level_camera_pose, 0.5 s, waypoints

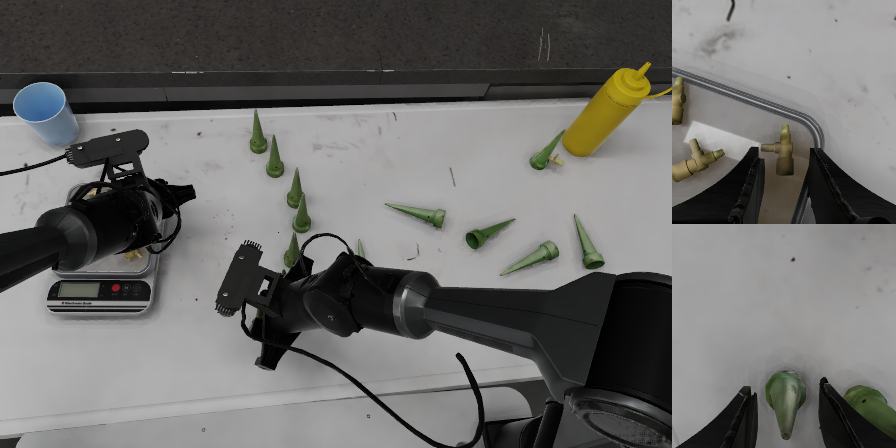R -40 660 186, -42 90 13, 30 0 96, 35. L -223 665 358, -18 83 53, 94 0 33, 25. Camera 718, 8 89 44, 100 -9 0
R490665297458590513530500596035 L444666340482583553594500533025

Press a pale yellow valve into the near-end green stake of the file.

R490665296458590513530500596000 L444665339482583553594499534000
